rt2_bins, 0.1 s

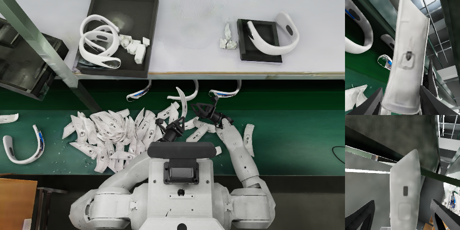R 497 -91 214, 34 82 47, 28 39 -88, 67. L 415 -13 220, 86 -48 -19, -10 -51 86, 43. Camera 16 15 1386, 34 1 -94, 0 -100 -1

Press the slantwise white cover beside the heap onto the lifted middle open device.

0 125 131 125 126 129 131 62 130 127 129 126 128 131 160
